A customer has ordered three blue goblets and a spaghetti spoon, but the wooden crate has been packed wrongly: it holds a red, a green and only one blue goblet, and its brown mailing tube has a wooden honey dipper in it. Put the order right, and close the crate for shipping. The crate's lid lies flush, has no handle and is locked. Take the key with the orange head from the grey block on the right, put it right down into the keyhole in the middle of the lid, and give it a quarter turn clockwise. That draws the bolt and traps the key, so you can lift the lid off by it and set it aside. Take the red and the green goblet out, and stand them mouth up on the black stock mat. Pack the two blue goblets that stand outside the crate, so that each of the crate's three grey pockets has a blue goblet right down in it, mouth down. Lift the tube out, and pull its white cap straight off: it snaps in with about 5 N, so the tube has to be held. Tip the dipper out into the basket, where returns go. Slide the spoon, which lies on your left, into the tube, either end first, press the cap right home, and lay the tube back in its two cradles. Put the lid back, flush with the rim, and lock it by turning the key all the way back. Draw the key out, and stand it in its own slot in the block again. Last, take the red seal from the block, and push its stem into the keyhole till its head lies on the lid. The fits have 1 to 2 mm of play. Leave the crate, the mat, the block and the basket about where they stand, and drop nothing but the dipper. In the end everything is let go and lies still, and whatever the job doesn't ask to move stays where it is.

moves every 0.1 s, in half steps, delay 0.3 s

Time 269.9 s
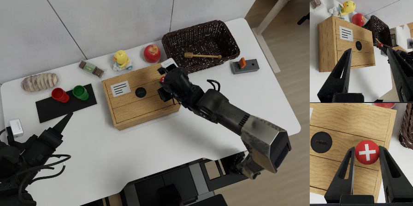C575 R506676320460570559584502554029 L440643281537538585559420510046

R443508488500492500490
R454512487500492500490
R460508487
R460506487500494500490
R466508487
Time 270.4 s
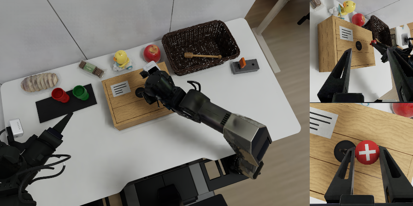C575 R493678318457570557581501559029 L440643281537538585559420510046

R478506491
R485506489
R489504488
R490506484501498503490
R490508484
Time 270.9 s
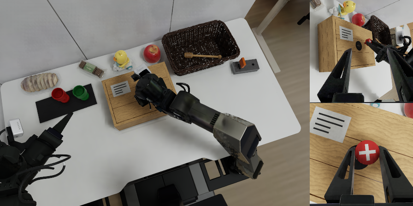C575 R488680317457570556580501560029 L440643281537538585559420510046

R493506483
R492502485
R493498489
R494494492
R496490492
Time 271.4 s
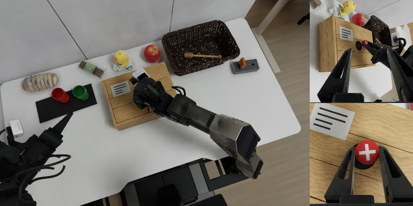C575 R486684315457571556580501561029 L440643281537538585559420510046

R496492492
R496490492
R496490492
R497490495
R499492497
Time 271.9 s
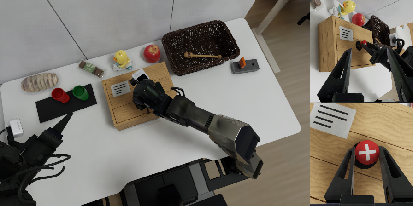C575 R486684315457571556579501561029 L440643281537538585559420510046

R498496499
hold
hold
hold
hold
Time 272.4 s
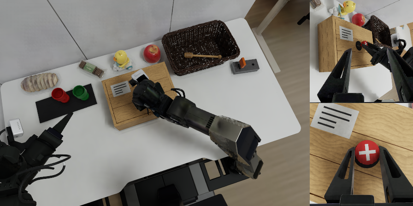C575 R485683314456570556579501561029 L440643281537538585559420510046

R502504501
R506508502502498501490
R504510499
R504508499
R502508501
R502510501
R502514501
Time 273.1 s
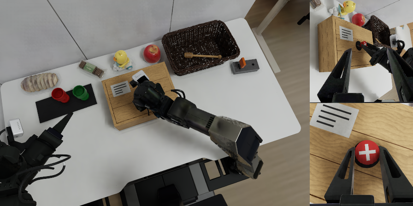C575 R486684314455569556579501561029 L440643281537538585559420510046

R502514501
R502512501
R503510499
R503506499
hold
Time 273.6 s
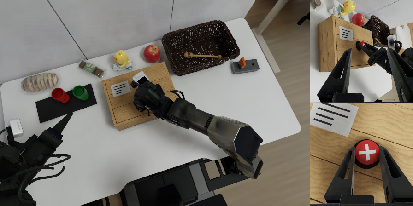C575 R486687314455569557579501561029 L440643281537538585559420510046

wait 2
R500502500
R500504500
R500510500
R502516501
R500514500
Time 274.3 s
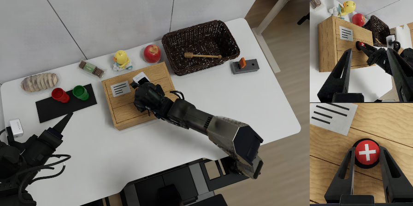C575 R486687314455569557579501561029 L440643281537538585559420510046

R500510500
R500508500
R500510500
R500508500
R500508500
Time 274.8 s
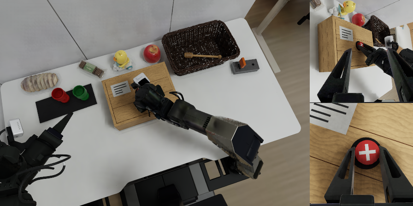C575 R486689314454569557579501562029 L440643281537538585559420510046

R500506500
R500506500
R500504500
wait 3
R500504500499502497516
R500504500499502497516
R501504498498500499513
hold
hold
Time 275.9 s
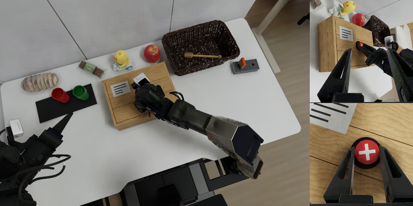C575 R486689314455569556579501562041 L440643281537538585559420510046

hold
hold
R506490496
R510482489
R520464479
R523448470
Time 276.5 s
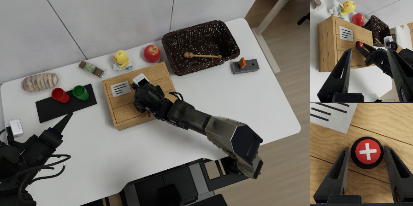C575 R486689314455569556579501562043 L440643281537538585559420510046

R523432463504498506500
R521424461504498506500
R526420458504500506500
R526416458504498506500
R520428464503498505500
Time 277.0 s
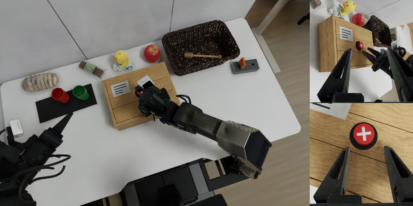C575 R492682307457572555579500561043 L440643281537538585559420510046

R513440475502498507500
R504464487503498505500
R500484494
R497492497
R497492497
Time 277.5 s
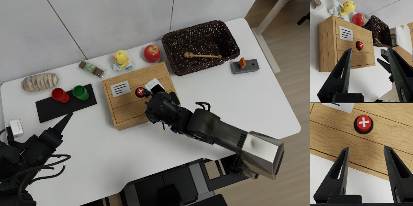C575 R497669301456570556579501561043 L440643281537538585559420510046

R497492497
R498492499
R498492499
R498494499
hold
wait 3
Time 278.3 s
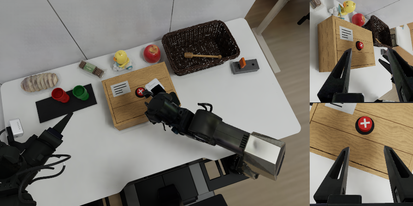C575 R497668300455570556579501562043 L440643281537538585559420510046

hold
hold
hold
hold
hold
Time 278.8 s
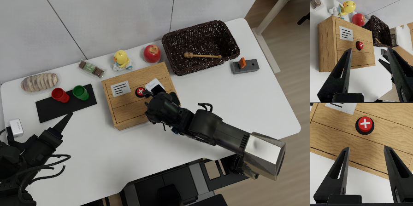C575 R497668300455570556579501562043 L440643281537538585559420510046

hold
hold
hold
hold
hold
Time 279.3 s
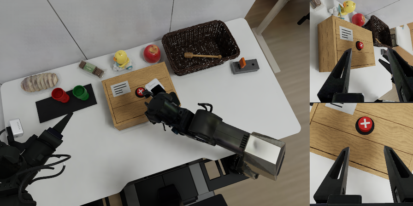C575 R497668300455570556579501562043 L440643281537538585559420510046

done
